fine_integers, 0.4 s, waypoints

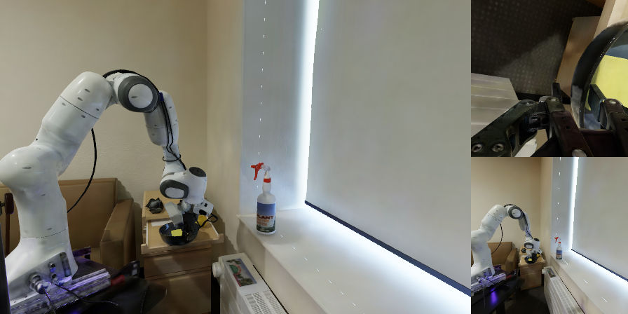R 489 -126 -25, 17 33 -93, 47 80 38, 33. Camera -380 -805 479, 89 44 -13, 45 -89 1
48917,-12589,-2476,7768,29017,5720,3322

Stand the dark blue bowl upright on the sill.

49352,-12713,-2483,7825,28908,5495,0
